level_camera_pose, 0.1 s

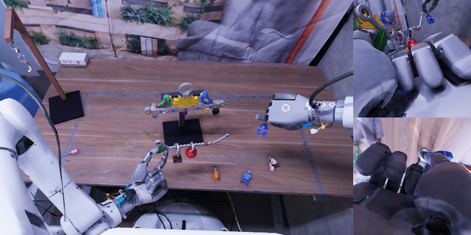R 295 609 418, 5 89 46, 85 20 -49, 2, tips -42 -159 233, -42 -168 234, -19 -135 143, 4 -133 146, 21 -137 140. L -50 659 338, 50 -67 55, 76 65 10, 22, tips -78 151 215, -80 184 217, -35 141 113, -14 141 110, 7 145 107. Camera 881, 0 81 58, 100 0 0
R574652355505589546585520451002t500500500i500500500m500500500r500500500l500500500 L488665334550433555576565510022t500500500i500500500m500500500r500500500l500500500

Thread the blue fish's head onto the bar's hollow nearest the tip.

R569650353508584554592515464000 L488665334550433555576565510000t500499500i500501500
